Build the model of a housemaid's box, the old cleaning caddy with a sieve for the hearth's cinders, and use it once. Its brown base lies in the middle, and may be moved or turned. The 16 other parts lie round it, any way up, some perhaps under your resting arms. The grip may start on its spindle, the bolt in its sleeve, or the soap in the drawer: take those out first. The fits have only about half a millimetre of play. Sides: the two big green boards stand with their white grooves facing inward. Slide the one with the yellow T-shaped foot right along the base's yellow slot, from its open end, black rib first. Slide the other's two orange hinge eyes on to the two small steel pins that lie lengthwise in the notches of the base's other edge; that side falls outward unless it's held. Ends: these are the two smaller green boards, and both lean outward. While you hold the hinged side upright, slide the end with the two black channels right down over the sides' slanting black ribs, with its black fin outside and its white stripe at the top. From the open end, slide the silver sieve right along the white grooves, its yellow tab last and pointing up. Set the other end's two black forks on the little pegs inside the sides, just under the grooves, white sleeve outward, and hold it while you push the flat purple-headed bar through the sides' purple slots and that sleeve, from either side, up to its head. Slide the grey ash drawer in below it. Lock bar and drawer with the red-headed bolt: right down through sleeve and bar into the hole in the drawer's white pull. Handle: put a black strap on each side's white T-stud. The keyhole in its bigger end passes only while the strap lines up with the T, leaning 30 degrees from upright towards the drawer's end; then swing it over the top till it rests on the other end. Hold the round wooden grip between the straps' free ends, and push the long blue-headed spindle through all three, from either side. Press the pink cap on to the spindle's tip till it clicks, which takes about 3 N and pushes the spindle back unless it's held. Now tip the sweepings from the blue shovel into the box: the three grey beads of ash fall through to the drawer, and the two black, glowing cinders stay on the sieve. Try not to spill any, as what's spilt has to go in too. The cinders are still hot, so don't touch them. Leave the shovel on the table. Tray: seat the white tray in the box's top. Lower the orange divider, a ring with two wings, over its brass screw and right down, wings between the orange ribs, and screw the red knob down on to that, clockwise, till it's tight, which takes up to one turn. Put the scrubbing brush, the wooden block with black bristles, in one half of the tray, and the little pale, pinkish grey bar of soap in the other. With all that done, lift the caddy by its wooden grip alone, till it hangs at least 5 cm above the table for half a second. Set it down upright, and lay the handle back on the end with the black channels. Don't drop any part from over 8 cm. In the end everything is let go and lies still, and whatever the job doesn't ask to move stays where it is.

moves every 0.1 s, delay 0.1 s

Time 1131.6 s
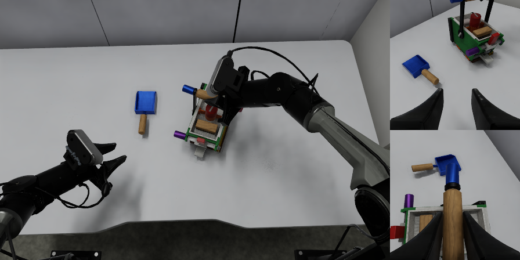C567 R509669344437571533536489593022 L455678313564553556566500425034

R502509494497499499490
R502509494497499499490
R502509494497499499490
R502508494497498499490
